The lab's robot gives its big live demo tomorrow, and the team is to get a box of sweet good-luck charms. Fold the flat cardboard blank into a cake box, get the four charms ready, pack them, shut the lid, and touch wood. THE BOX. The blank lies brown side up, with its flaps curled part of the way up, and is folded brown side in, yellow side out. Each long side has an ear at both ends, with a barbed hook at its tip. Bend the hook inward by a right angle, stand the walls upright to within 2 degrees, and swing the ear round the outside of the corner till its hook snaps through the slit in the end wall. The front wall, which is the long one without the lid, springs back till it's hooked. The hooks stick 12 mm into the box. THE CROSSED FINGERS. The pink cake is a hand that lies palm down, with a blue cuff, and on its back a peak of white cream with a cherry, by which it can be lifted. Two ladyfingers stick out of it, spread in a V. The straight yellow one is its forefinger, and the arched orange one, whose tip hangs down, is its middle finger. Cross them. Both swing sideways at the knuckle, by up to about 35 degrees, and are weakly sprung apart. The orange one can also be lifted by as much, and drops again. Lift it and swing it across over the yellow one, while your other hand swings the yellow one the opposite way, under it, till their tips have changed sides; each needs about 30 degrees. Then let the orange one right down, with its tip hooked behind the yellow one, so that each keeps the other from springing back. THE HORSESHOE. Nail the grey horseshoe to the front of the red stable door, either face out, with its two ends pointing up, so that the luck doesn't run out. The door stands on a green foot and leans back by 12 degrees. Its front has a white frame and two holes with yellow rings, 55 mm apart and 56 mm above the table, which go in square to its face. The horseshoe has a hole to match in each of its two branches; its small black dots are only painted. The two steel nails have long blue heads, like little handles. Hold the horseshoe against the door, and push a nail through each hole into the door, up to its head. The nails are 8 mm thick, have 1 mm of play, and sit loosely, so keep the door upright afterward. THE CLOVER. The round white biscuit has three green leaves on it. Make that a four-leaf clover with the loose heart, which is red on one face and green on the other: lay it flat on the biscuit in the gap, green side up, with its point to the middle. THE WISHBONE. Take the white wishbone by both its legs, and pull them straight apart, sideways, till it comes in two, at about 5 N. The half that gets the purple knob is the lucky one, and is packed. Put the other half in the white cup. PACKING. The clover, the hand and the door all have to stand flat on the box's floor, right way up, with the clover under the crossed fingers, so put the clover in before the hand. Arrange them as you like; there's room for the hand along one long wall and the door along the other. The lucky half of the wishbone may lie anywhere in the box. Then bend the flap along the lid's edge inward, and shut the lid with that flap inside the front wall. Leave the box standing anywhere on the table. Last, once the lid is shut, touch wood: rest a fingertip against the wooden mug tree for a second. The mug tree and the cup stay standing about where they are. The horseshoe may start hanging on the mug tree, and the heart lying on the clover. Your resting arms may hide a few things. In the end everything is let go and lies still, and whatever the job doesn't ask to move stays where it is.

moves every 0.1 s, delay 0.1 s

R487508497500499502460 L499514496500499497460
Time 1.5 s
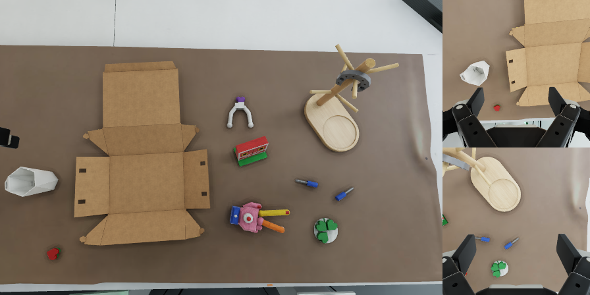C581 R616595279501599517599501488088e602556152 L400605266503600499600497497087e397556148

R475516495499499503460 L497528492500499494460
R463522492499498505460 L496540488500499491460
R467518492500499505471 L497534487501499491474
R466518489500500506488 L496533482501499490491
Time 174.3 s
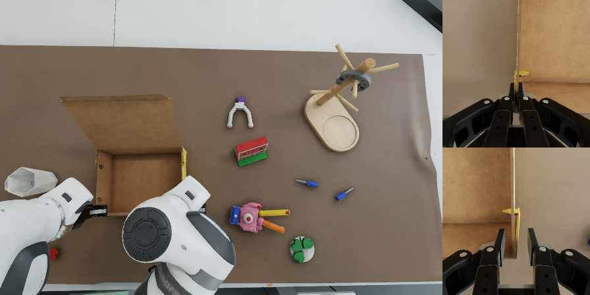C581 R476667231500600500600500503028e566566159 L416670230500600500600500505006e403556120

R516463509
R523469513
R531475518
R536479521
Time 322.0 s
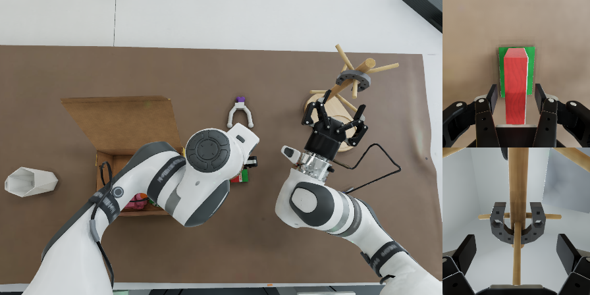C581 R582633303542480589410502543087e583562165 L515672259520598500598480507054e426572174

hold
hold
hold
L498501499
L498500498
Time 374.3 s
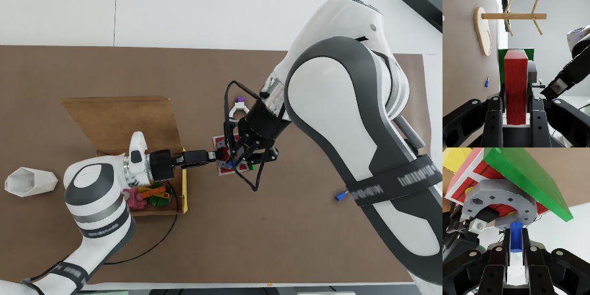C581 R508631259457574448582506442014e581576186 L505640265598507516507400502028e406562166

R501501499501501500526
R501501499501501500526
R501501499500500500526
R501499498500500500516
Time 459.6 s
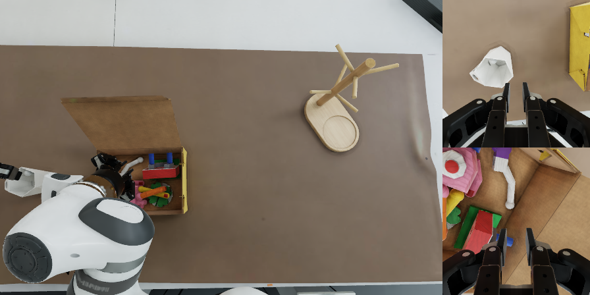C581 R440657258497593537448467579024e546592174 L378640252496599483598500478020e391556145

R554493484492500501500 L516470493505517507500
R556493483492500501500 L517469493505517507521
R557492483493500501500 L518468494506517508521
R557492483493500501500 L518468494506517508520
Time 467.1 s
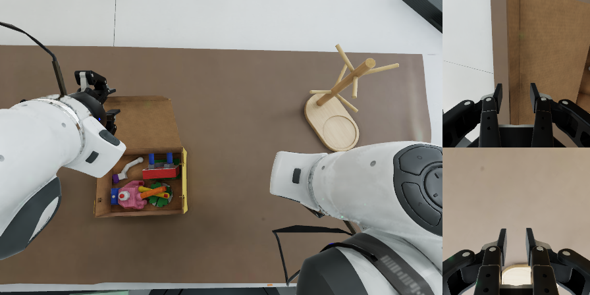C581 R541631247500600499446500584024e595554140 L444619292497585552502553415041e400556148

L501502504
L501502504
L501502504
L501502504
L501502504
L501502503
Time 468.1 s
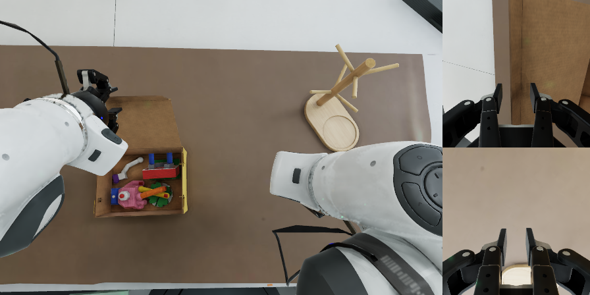C581 R541631247500600499446500584024e595554140 L445619294497584553503554416041e401556149

hold
hold
hold
L501501498
L501501498
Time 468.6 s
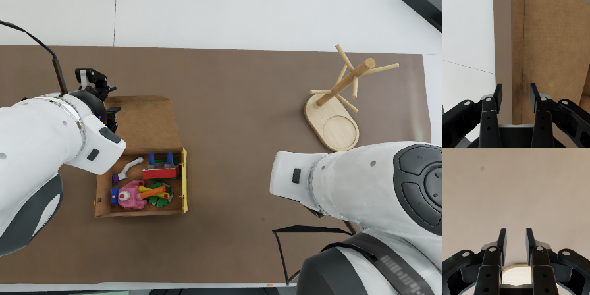C581 R541631247500600499446500584024e595554140 L444619294497584554503554416041e401556149

L501501498
L501501498
L501501498
L501501498
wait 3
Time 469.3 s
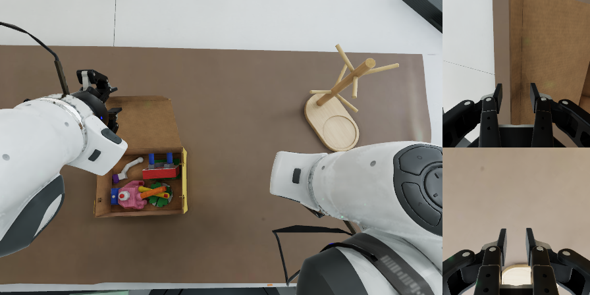C581 R541631247500600499446500584024e595554140 L445620294497584554503554416041e401556149

hold
L500499498500501500463
L500500497500501500463
L500500496500501500465
L499501495500501500482
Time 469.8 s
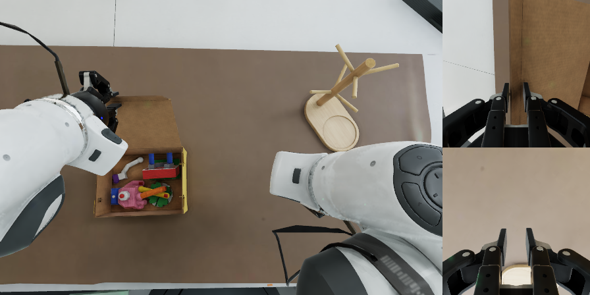C581 R541631247500600499446500584024e595554140 L445620294498584554503554416014e401556149

L499502494
L499501493
L499501492506500500500
L499502491512500500500
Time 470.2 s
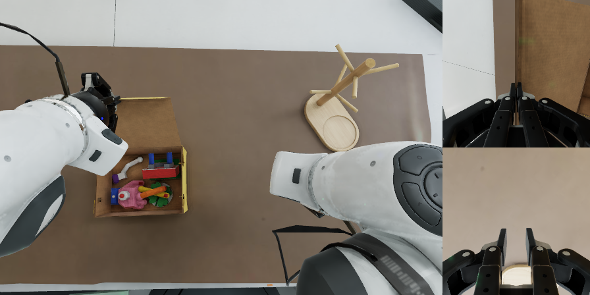C581 R541631247500600499446500584024e595554140 L445620294498584554503554416005e400556149

L499502490517500501495
L499502489518501500514
L499501489519501500500
L499501489519501500500
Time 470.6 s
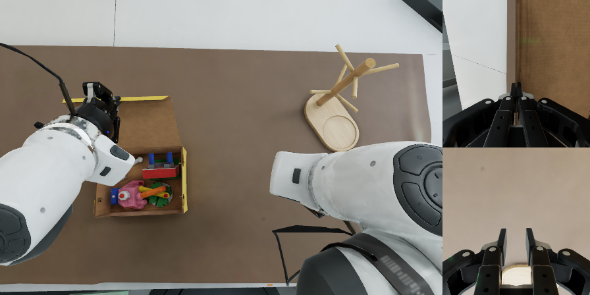C581 R541631247500600499446500584024e595554140 L445621294497573568503568427009e399556145

L498501489519501501490
L497499490518500501486
L496497492518500501487
L496499492518499501500
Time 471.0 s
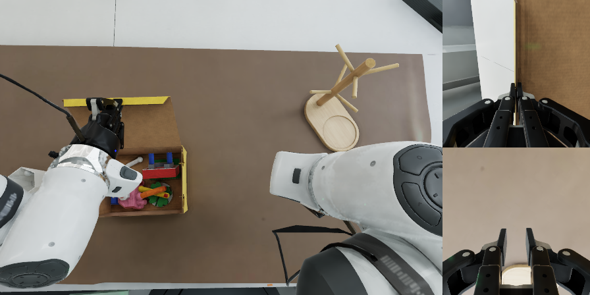C581 R541631247500600499446500584024e595554140 L446622293497557582502582443005e398555143

L496500493519499501500
L496500493519499501500
L496500494519499501495
L496500494519498501514
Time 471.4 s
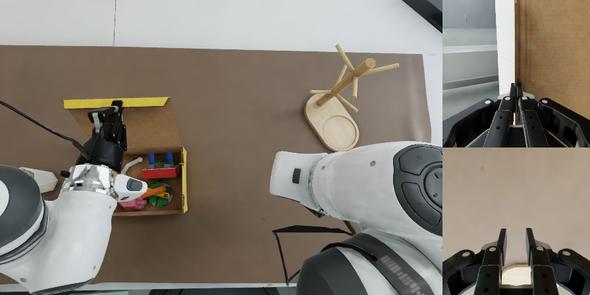C581 R541631247500600499446500584024e595554140 L446622292498539592501592461004e399555142

L496500494520498501500
L496500493521498501500
L497496494522499501489
L499494495522499501486
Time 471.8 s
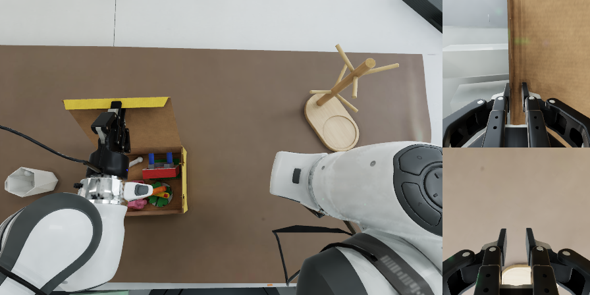C581 R541631247500600499446500584024e595554140 L445624292497521598501598479018e400555142

L499494496521499501487
L500499496519500501500
L501499498515500501500
L502499500510500500500
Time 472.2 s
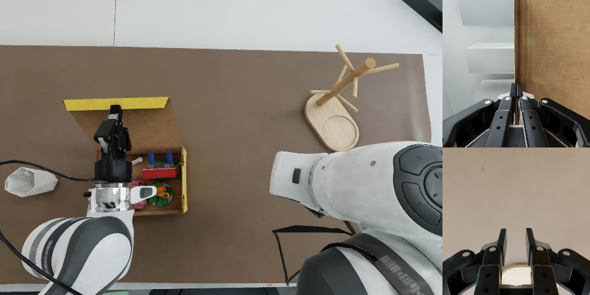C581 R541631247500600499446500584024e595554140 L444623290496501600500600499005e401555142

L502498502506500500495
L502498503504500500514
L503498503503500500500
L502498503503500500500
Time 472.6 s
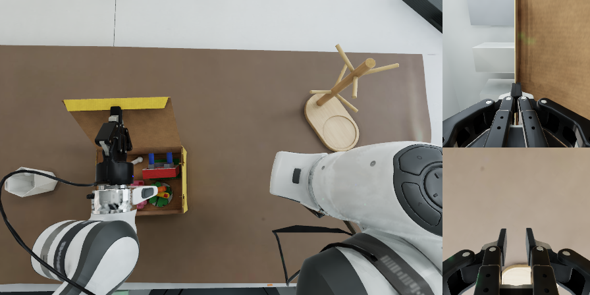C581 R541631247500600499446500584024e595554140 L444623290496497600500600503008e401555142

L503497503503500500492
L503496503503500501486
L503496503503500501487
L503497503503500501500
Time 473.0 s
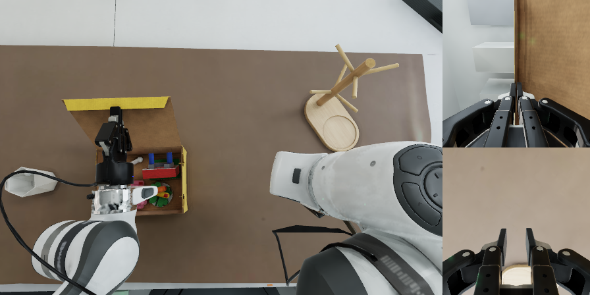C581 R541631247500600499446500584024e595554140 L444623290496497600500600503005e401556143

L503497503503500501500
L503497503503500501500
L503497503503500501495
L503497503503500501514
L503498503
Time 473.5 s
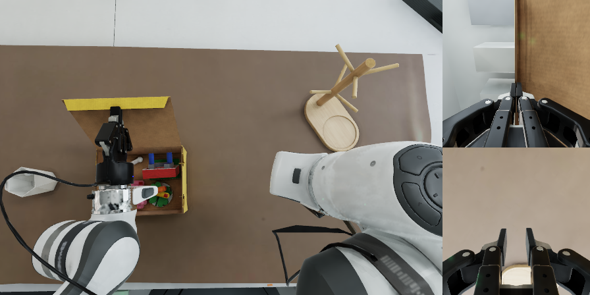C581 R541631247500600499446500584024e595554140 L444623290496496600500600504003e402556143

L503499503
L501498502501501500492
L499497503501500500486
L498497502501500499487
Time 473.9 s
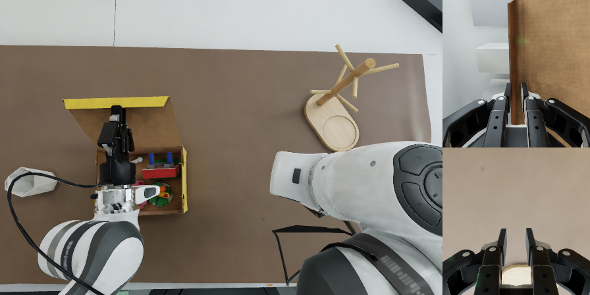C581 R541631247500600499446500584024e595554140 L445623290496494600499600506011e402556144

L498499502
L498499502
L498499502
L498499502
L498499502
L498499502
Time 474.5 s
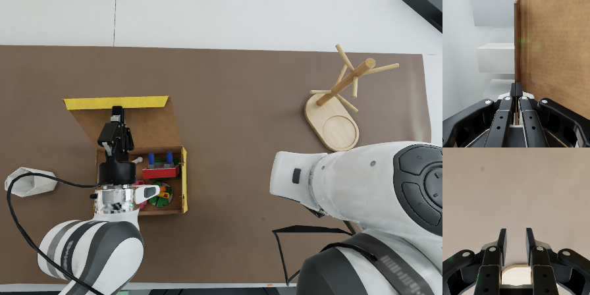C581 R541631247500600499446500584024e595554140 L445623290497494600499600506004e402556144

L498499502
L499499502
hold
hold
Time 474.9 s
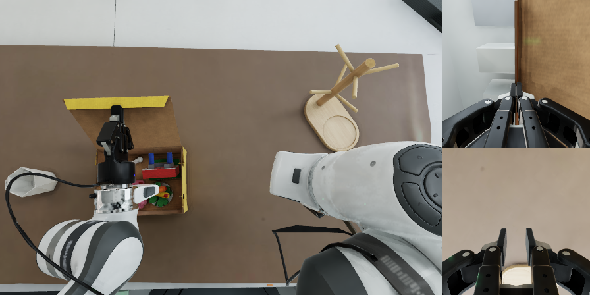C581 R541631247500600499446500584024e595554140 L445623290496494600500600506004e402556144

hold
R489501510499503505476 L500500501499500500514
R477502520497506510476 L500500501499500500509
R472503525496507512476 L500500501499500500508
R467505533495508513493
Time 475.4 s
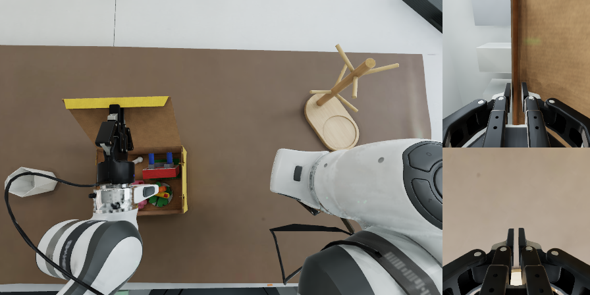C581 R538630248494600499448498585004e594554141 L444623291496494600500600506016e402556144

R462505540494508514500 L502500500
R463505540494508514500 L502500500
R461505541493509514500 L503501491
R460504542493509515500 L503501481
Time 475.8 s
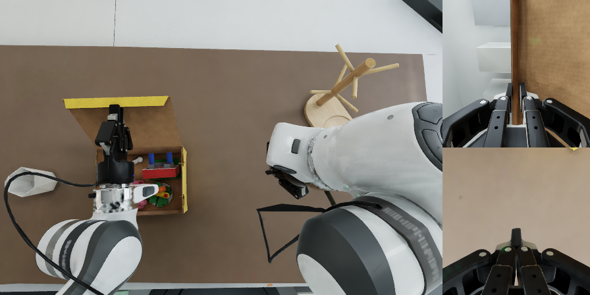C581 R529631255479598496455494589000e592555148 L444623291496494600500600506013e402556144

R462503539493508513500 L503501476
R461503540493509514500 L498500469498499500500
R459503540493509515500 L493497464497498499500
R461503538494509513500 L490495463497497498500
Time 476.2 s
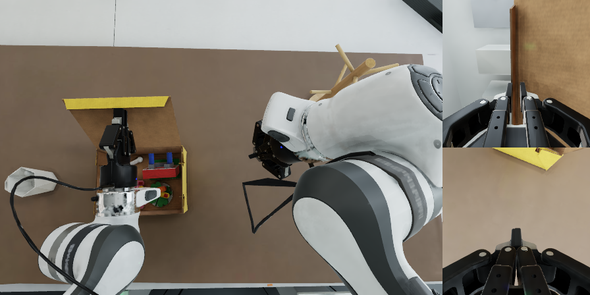C581 R519632264463593493463492593000e590558158 L446624288498495600500600505013e401555142

R461504539493509513500 L483489465495495497500
R458504539493509514500 L477486467493494496500
R460504537493509514500 L476484471492494497500
R459505538493509514500 L473484474491493497500
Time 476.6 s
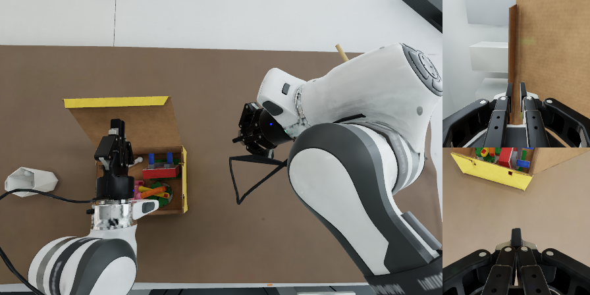C581 R510632274449586493472492596000e587562167 L445623282496501600504600500013e399555136

R457505539492509515500 L471486476491493497500
R459504536493508514500 L473490479492494498500
R457504537493508514500 L471492478491493498500
R455505538492509515500 L468494477489493497500
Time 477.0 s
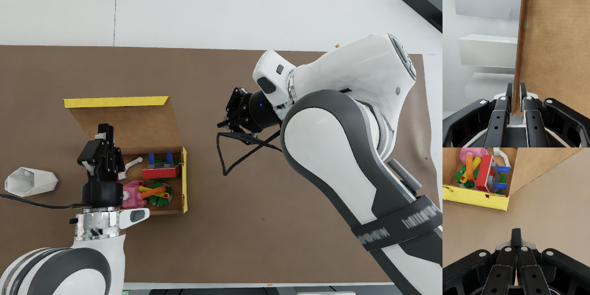C581 R500633283436577494481492598000e585567175 L440620278492509599509599491013e395555128

R457504535492508514500 L470494478489493497500
R456505536492508515500 L466493476488493496500
R455505537492508516500 L464493473487492495500
R457505535493508515500 L465494473487493495500
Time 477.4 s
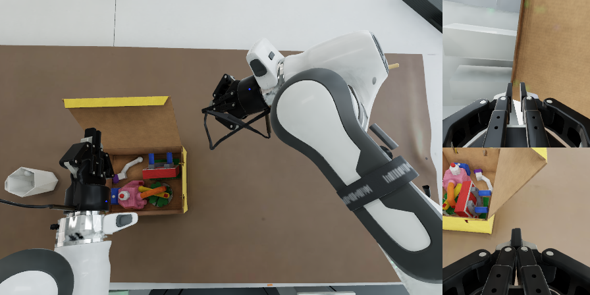C581 R491633292425566496490495599000e583574183 L433620275487522597515597480013e393556123

R467505526494505510500 L460494470485492494500
R477504516495503506500 L455496467483491492500
R483501509496501503500 L464496471487493494500
R487499505497501502500 L465496470487494495500
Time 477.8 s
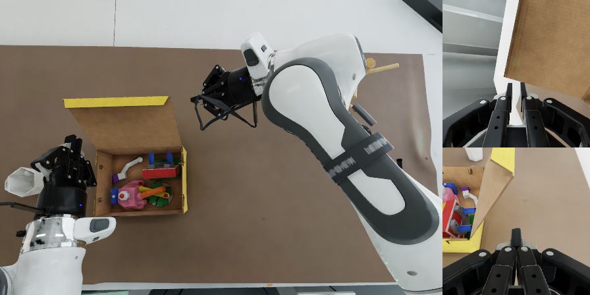C581 R484635298419558498496497600000e582579189 L423619271482539590525591466013e390557116

R487499503497500501500 L466499469486494494500
R488501502497500501500 L464500467484493493500
R488503501496500501500 L461500466484493492500
R488504501496500501500 L462500465483493492500
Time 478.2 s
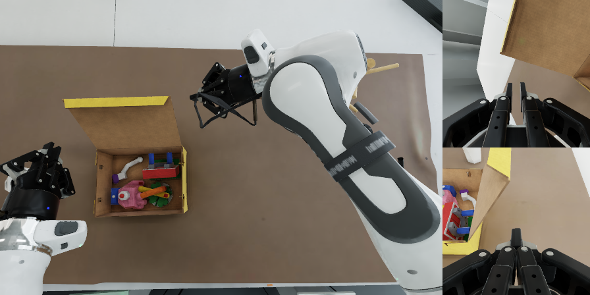C581 R484634299419558499496497600000e582580189 L412619266479553582534583455013e386559109

R488504501496500501500 L465502463482493492500
R488504501497500501500 L467502463482494492500
R488504501497500501500 L469502464482494491500
R488504501497500501500 L469500466482495491500
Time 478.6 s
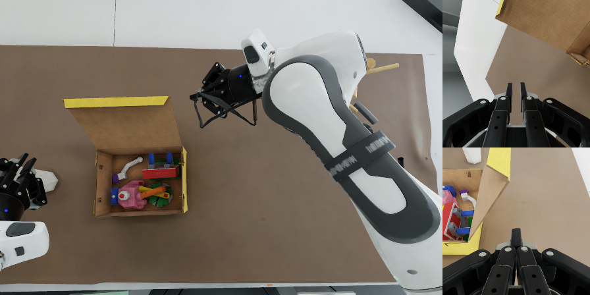C581 R484634299418558499497497600000e581580189 L400619260477568569545571446013e379562104

R488504501497500501500 L469498468482495490500
R488504501497500501500 L469498468481495490500
R489504502497500501500 L468498467480494489500
R492503502 L468499467479494488500
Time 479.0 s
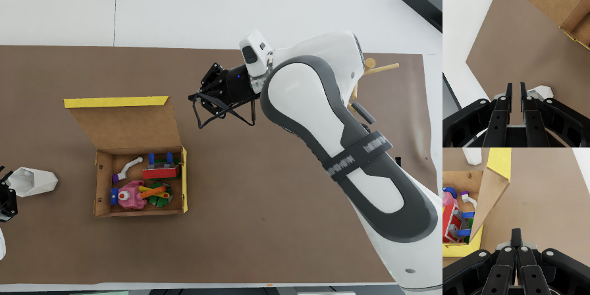C581 R483634299418557498497499600000e581580190 L388620253478581554557556439013e374565102

R495502502 L468499467478494487500
R496501500 L471500469479495487500
R497500499 L474502472479496487500
R497499498 L479505477481496488500
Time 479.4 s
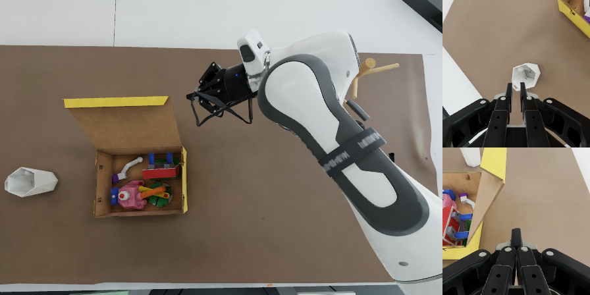C581 R482635300418557498497500600000e581582191 L375621244483592534568536436013e371565103

R497500498 L483508481482497489500
R497500498 L488511485483497490500
R497500497 L492512488484498491500
R497500497 L497509491488499492500
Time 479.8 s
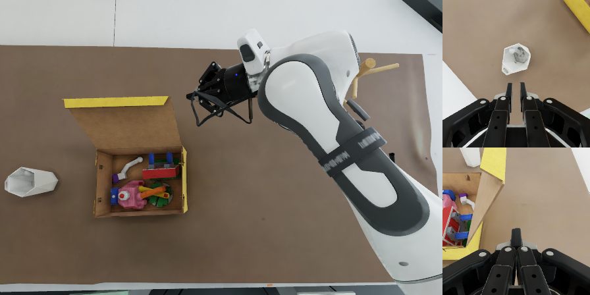C581 R482635300418557498497500600000e581582191 L367624239490598518575520437013e371564106

R497500497 L500507493490500493500e501494517
R498500498 L502506492491501493500
R498500498 L503504492492501493500
R498501498 L503504492492501493500
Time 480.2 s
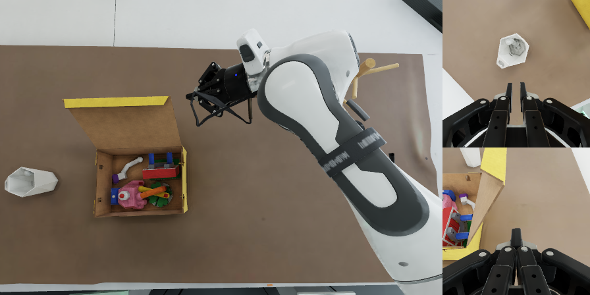C581 R482635300418557498497500600000e581582191 L363628237492599509578512439013e371562111

R498501498 L504503492493502493500
R499501498 L504503492493502493500
R499501498 L504503493493502493500
R499501498 L506501494495502494500
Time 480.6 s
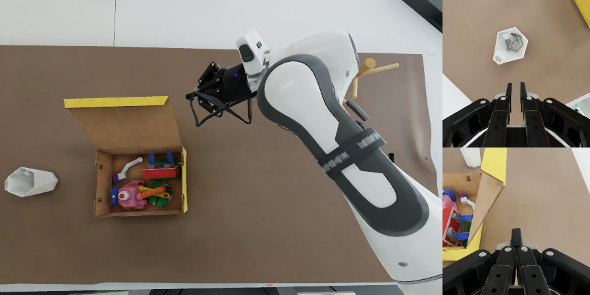C581 R481634300418557498497500600000e581582191 L361630236495600504580506440013e371562113

R499501498 L508499496496503495500
R499501498 L510497496497503495500
R499501498 L511497496497503495500
L511496496497503495500
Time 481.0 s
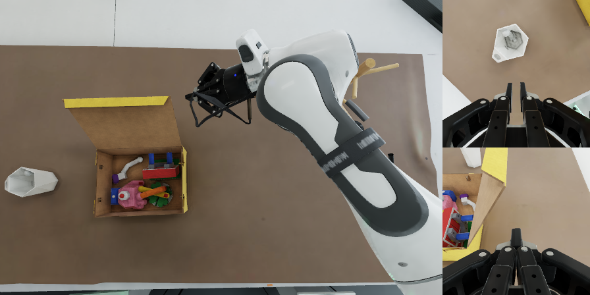C581 R481635299418557498497500600000e581582191 L360631236496600502581505441013e372561114

L511497496498503495500
L511497496498504495500
L511497496498504495500
L511497496498504495500
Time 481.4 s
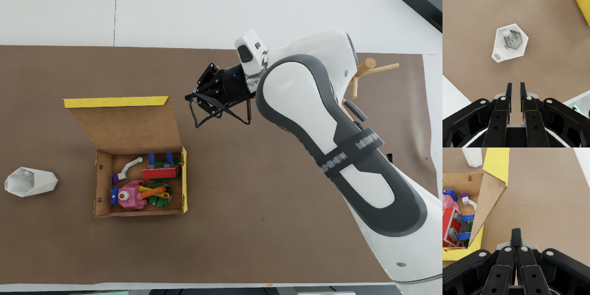C581 R481635299418557497497500600000e580582191 L360631236496600502581504441013e372561114

L511497496498503495500
L511497496498503495500
L508497497498503496500
L507497497498503497500
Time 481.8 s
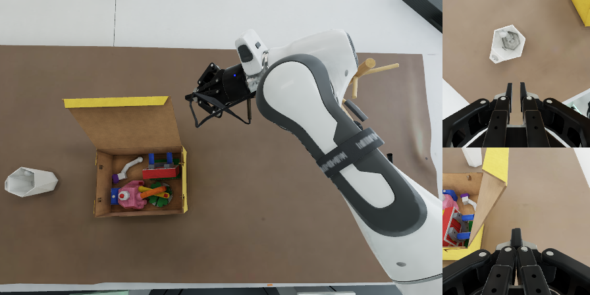C581 R481635299418557497497500600000e580582191 L361630235497600501580503440013e372561114

L506497497498502497500
L506498498499502497500
L506498498499502497500
L506498498499502497500
L506498498499502497500
L506498498499502497500
L506498498499502497500
